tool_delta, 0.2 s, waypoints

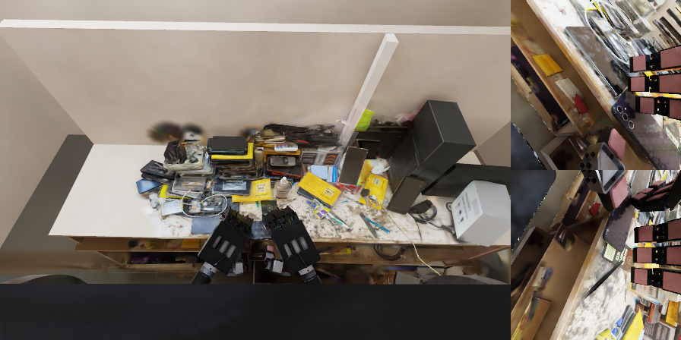R 58 863 277, -92 27 27, 31 13 94, 60, tips -27 91 161, -17 150 176, -22 174 153, -26 193 127. L -70 906 292, 77 60 21, 23 5 -97, 59, tips -26 -97 157, -13 -156 168, -30 -180 146, -29 -197 118. Base. Camera 926, 0 83 55, 100 0 0

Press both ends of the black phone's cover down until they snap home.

R500500500500500500499t500500500i500500500m500500500r500500500 L498500502500500500499t500500500i502500499m501500500r501499501 B500500500
